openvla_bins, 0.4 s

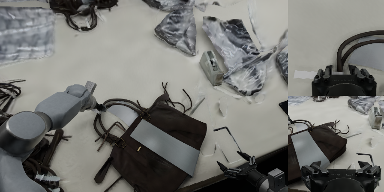R 347 252 855, -35 -28 90, 91 -32 25, 102. L -235 72 1131, 14 24 96, 93 30 -21, 46. Camera 1008, 0 -55 -83

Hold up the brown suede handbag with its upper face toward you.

128 128 128 128 128 128 255 128 130 134 128 128 129 115
